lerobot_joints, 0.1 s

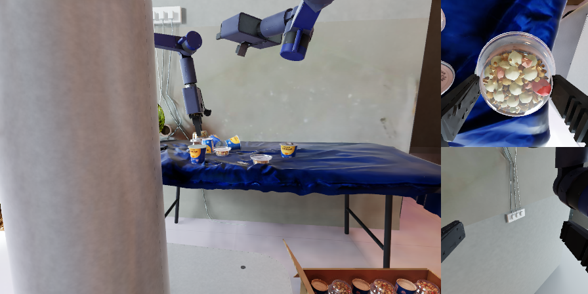R joints -83 98 82 -119 93 39 80, 378 -90 410, 75 66 4, -66 75 10, 81. L joints 15 109 -41 -55 -18 81 30, 401 24 115, -2 -17 -98, -98 -17 5, 53. Camera -411 -202 217, 97 18 -18, 18 -98 0
{"right_j1.pos": -83.0, "right_j2.pos": 97.5, "right_j3.pos": 81.7, "right_j4.pos": -119.4, "right_j5.pos": 92.8, "right_j6.pos": 38.9, "right_j7.pos": 79.7, "right_grip.pos": 99, "left_j1.pos": 14.6, "left_j2.pos": 109.0, "left_j3.pos": -40.9, "left_j4.pos": -55.0, "left_j5.pos": -18.1, "left_j6.pos": 81.1, "left_j7.pos": 30.2, "left_grip.pos": 65}

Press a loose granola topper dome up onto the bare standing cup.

{"right_j1.pos": -83.0, "right_j2.pos": 97.5, "right_j3.pos": 81.7, "right_j4.pos": -119.4, "right_j5.pos": 92.8, "right_j6.pos": 38.9, "right_j7.pos": 79.7, "right_grip.pos": 100, "left_j1.pos": 13.0, "left_j2.pos": 109.2, "left_j3.pos": -37.7, "left_j4.pos": -52.5, "left_j5.pos": -14.6, "left_j6.pos": 85.1, "left_j7.pos": 32.2, "left_grip.pos": 61}
